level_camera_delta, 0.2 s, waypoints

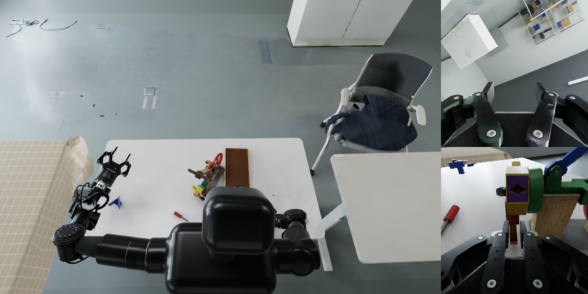R -63 1226 478, -84 29 45, 47 0 88, 18. L -435 987 604, 32 -1 95, -82 -50 27, 61. Camera 1267, 1 84 54, 100 -2 0

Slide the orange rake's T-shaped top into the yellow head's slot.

R499500500500500502482 L500500500500500500501
